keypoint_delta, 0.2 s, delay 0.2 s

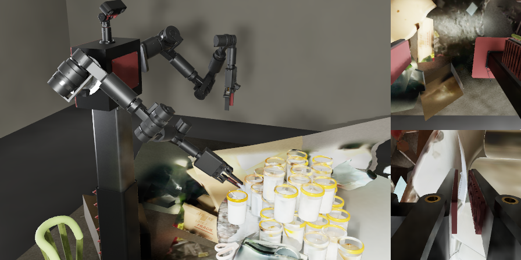R 195 916 1808, 80 59 -6, 59 -80 -5, 10. L 179 707 2279, -3 100 -1, -30 -2 -95, 86. Camera 959, 0 34 94, 100 0 0

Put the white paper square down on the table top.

R504497500493506500490515500
